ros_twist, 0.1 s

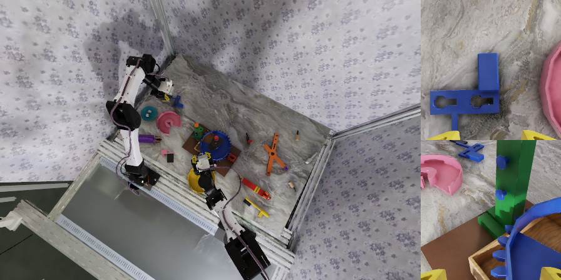R 235 52 120, 65 69 -33, 73 -69 0, 49. L 440 386 111, 10 -49 -86, -98 -20 0, 31. Camera 168 -44 942, 20 11 -97, 50 -87 0

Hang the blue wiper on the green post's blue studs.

right_twist: {linear: {x: 0.000, y: 0.000, z: 0.000}, angular: {x: 0.00, y: 0.00, z: 0.00}}
right_gripper: {position: 0.049}
left_twist: {linear: {x: 0.005, y: -0.008, z: -0.016}, angular: {x: 0.00, y: 0.00, z: 0.00}}
left_gripper: {position: 0.031}
